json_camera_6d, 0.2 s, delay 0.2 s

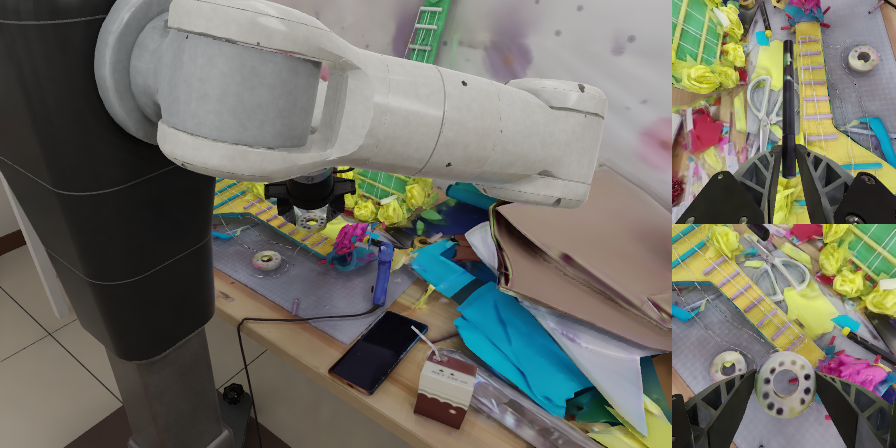R -43 -5 894, -3 52 86, 100 -5 6, 53. L -164 -147 1069, 37 88 31, -68 48 -55, 12. Camera 579, 0 -84 -54
{"right": {"position": [-0.043, -0.005, 0.894], "rotation": [-0.077, -0.854, 0.514, 0.997, -0.053, 0.061], "gripper": 0.053}, "left": {"position": [-0.164, -0.147, 1.069], "rotation": [0.635, 0.006, -0.773, -0.680, 0.480, -0.554], "gripper": 0.012}}

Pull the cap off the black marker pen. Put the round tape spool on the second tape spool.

{"right": {"position": [-0.114, 0.051, 0.911], "rotation": [-0.125, -0.847, 0.517, 0.991, -0.076, 0.115], "gripper": 0.042}, "left": {"position": [-0.167, -0.137, 1.030], "rotation": [0.604, 0.022, -0.797, -0.700, 0.493, -0.517], "gripper": 0.000}}
